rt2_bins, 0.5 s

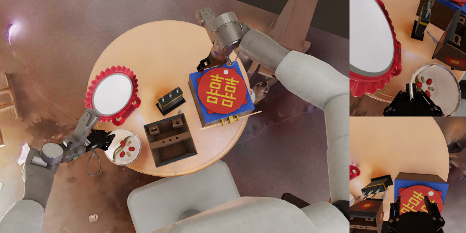R 486 -231 176, 5 7 -100, -1 -100 -7, 60. L 406 169 67, 17 -66 -73, -88 -44 19, 7. Camera 141 28 1176, 22 -8 -97, -35 -94 0

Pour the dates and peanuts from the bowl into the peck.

0 141 115 115 122 130 122 37 128 128 128 128 128 128 255
